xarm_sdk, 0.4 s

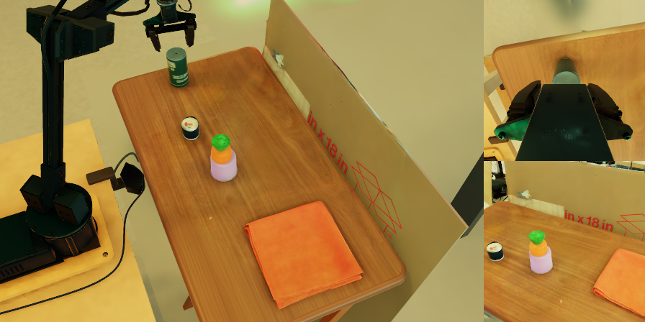R 285 275 106, 1 0 -100, 98 -18 1, 51. Camera 87 -500 746, 25 56 -79, 91 -40 0
arm.set_servo_cartesian([284.6, 274.8, 106.5, 179.6, 0.1, 79.8])
arm.set_gripper_position(840)

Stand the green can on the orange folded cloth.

arm.set_servo_cartesian([286.3, 270.1, 78.8, 179.6, 0.3, 79.4])
arm.set_gripper_position(850)
